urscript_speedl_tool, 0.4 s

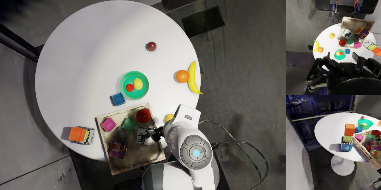R 90 805 -7, -6 98 17, -92 1 -40, 88. Camera 1160, 0 99 13, 100 0 0

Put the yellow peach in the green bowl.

speedl(in_tool([0.047, -0.079, 0.347, -0.05, 0.25, 0.09]), a=5)
rq_move(0)
